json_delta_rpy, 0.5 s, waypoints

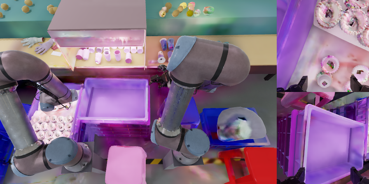R 458 -173 4, 9 62 -78, 0 78 62, 87. L 450 546 -148, 14 5 -99, -34 94 0, 81. Camera -150 -45 937, 51 -1 -86, -6 -100 -2

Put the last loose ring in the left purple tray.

{"right": {"position": {"x": 0.1, "y": -0.1, "z": 0.0}}, "left": {"position": {"x": 0.2, "y": -9.4, "z": 48.1}}}
